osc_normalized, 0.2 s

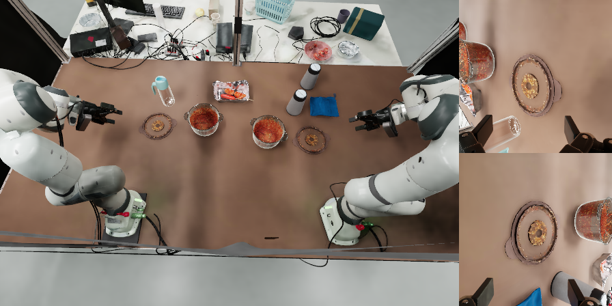R 422 -604 149, 8 70 -71, 8 70 71, 88. L 415 610 148, 17 -68 -71, -18 69 -71, 87. Camera -202 18 1110, 42 1 -91, 4 -100 1

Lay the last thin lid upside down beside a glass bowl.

done
